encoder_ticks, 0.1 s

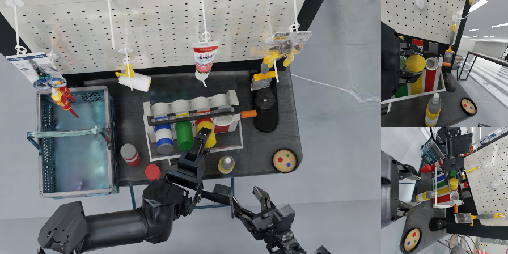R joints 4 -48 41 -106 -52 -2 -11, 418 -146 141, 79 48 -38, 40 -88 -26, 63. L joints -68 19 -109 -88 23 39 28, 572 -46 200, 83 -43 -35, -42 -5 -91, 44. Camera 280 4 1603, 22 -1 -97, -4 -100 0
2098,1504,2512,843,1458,2026,1928,63,1269,2264,802,1049,2305,2494,2363,44

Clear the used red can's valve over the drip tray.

2100,1477,2484,807,1341,2062,1961,63,1274,2279,816,1001,2296,2530,2365,0
